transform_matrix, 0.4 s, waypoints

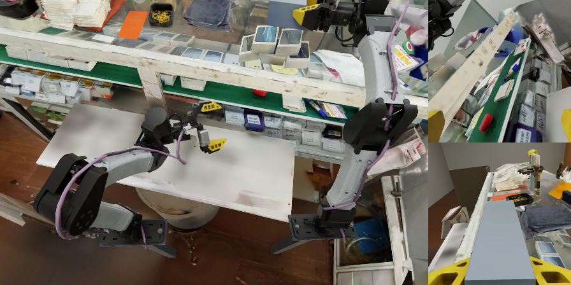R 490 -201 458, 28 96 -4, 96 -28 -8, 34. L 255 20 262, 17 -99 3, -69 -14 -71, 94. Camera -141 41 849, 50 0 -87, -3 -100 -1
right matrix: 0.090 0.957 0.276 0.490 0.012 -0.279 0.960 -0.201 0.996 -0.083 -0.037 0.458; gripper: 0.034
left matrix: -0.708 -0.687 0.166 0.255 -0.096 -0.139 -0.986 0.020 0.700 -0.714 0.033 0.262; gripper: 0.094

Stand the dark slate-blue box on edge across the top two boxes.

right matrix: 0.027 0.968 0.249 0.482 0.019 -0.249 0.968 -0.200 0.999 -0.021 -0.025 0.473; gripper: 0.016
left matrix: -0.704 -0.691 0.166 0.256 -0.098 -0.137 -0.986 0.020 0.704 -0.710 0.029 0.261
